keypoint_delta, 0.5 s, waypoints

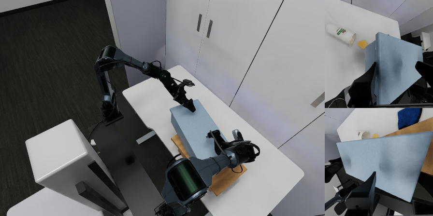R 229 736 328, -19 87 45, 33 49 -81, 100. L 135 735 560, 60 75 -28, 32 -55 -77, 100. Camera 881, 0 80 60, 100 0 0

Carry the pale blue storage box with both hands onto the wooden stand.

R484496496532501509534498508 L513486469498491489507499488
